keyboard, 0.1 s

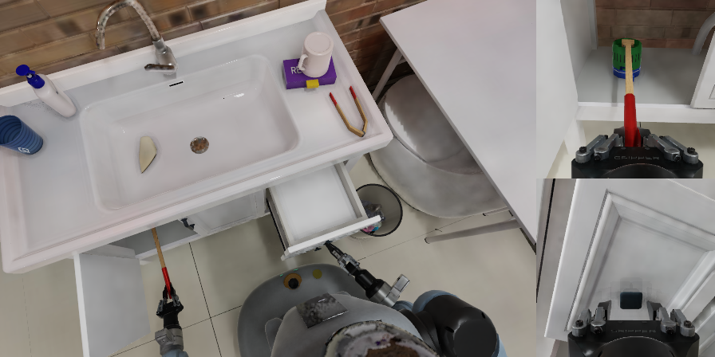R 196 990 86, -68 15 71, 34 93 12, 50. L -385 1233 -46, -30 52 80, 94 0 35, 18. Camera 1339, 0 95 30, 100 0 0

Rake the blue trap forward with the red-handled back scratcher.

L> d4 s13 x18
